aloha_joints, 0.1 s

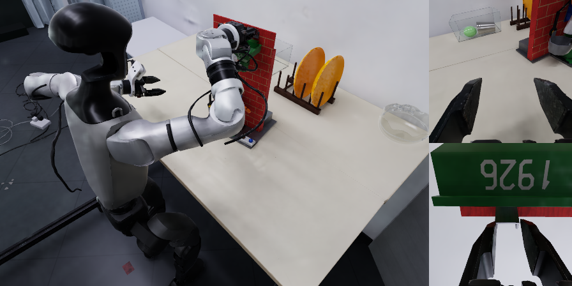R joints -103 -52 52 0 -69 -31 57, 415 -34 363, 97 22 -14, -22 98 1, 25. L joints 36 68 12 -35 -52 -2 9, 261 230 121, 95 -19 -26, -23 -96 -14, 60. Camera -118 -534 683, 44 54 -72, 77 -64 0
[0.634, 1.182, 0.204, -0.606, -0.910, -0.040, 0.152, 0.70, -1.795, -0.900, 0.904, -0.006, -1.208, -0.550, 0.998, 0.30]

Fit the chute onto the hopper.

[0.634, 1.182, 0.204, -0.606, -0.910, -0.040, 0.152, 0.71, -1.663, -0.923, 0.903, -0.163, -1.399, -0.378, 0.995, 0.00]
